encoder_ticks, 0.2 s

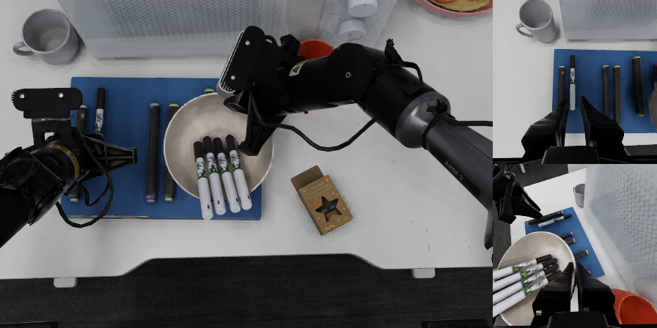R joints 30 105 -71 42 37 -66, 339 1 145, 17 60 -78, 93 -37 -8, 6. L joints -27 87 -37 22 24 -43, 289 208 101, 42 -2 -91, 0 -100 3, 21. Camera 84 -9 856, 23 0 -97, -2 -100 0
2392,3248,1239,2530,2464,1293,6,1736,3036,1623,2296,2324,1556,21

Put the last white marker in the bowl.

2394,3248,1230,2523,2466,1302,0,1728,3069,1644,2371,2284,1480,21
